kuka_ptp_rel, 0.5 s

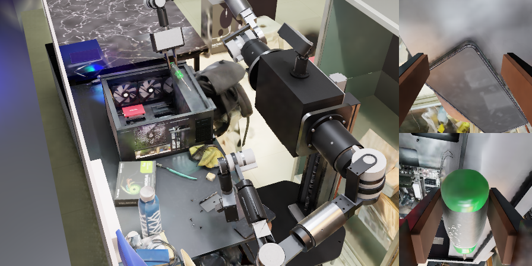R joints 67 32 -66 -96 143 80 98, 320 -541 253, -4 42 -91, -99 -12 -1, 29. L joints 10 76 -11 -110 -94 103 -80, 344 230 58, -16 5 -99, -28 -96 0, 51. Camera 821 1153 1392, -26 -70 -66, -94 35 0

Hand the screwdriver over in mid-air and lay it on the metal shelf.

R: PTP_REL {A1 4.22, A2 -5.48, A3 -4.93, A4 -2.48, A5 -0.25, A6 0.45, A7 -0.68}
R: GRIP(0.0)
L: GRIP(50.3)
